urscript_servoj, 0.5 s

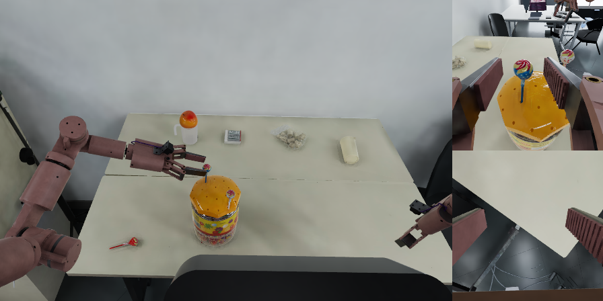R joints -73 54 122 -128 56 136 -15, 386 -444 215, 28 1 -96, 61 -78 17, 81. L joints -131 -87 89 -71 -76 79 65, 540 108 293, 9 -94 -33, -100 -9 -1, 46. Camera -80 49 935, 73 -1 -68, 1 -100 2
servoj([-1.2753, 0.9371, 2.1214, -2.2292, 0.9735, 2.3791, -0.2670]) # right
rq_move(0) # right
servoj([-2.2898, -1.5241, 1.5479, -1.2357, -1.3196, 1.3772, 1.1274]) # left
rq_move(112) # left

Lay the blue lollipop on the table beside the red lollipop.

servoj([-2.2682, -1.5699, 1.4904, -1.1054, -1.3998, 1.3381, 1.3012]) # left
rq_move(218) # left
